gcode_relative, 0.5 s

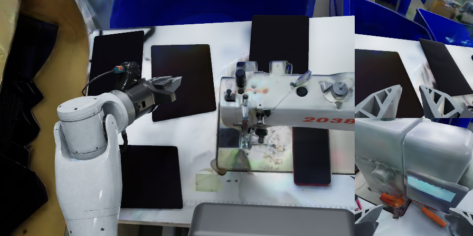R 259 -403 168, 75 32 -58, 40 -92 2, 79. L 464 216 121, 70 -46 -55, -28 -88 38, 21. Camera 3 -1 941, 40 21 -89, 10 -98 -19

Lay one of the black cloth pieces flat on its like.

T2 G91 G1 X88.5 Y-87.6 Z-37.4 A-9.3 B17.1 C-3.9 S20.1
